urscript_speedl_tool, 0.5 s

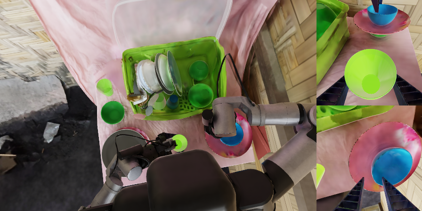R 275 933 112, 21 98 0, 98 -21 5, 40. L 99 993 69, 82 47 33, 38 0 -93, 75. Camera 1076, 0 97 25, 100 0 0

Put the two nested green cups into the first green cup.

speedl(in_tool([0.000, 0.000, 0.000, 0.00, 0.00, 0.00]), a=5) # right
rq_move(156) # right
speedl(in_tool([0.045, -0.008, -0.045, 0.07, 0.00, -0.04]), a=5) # left
rq_move(172) # left
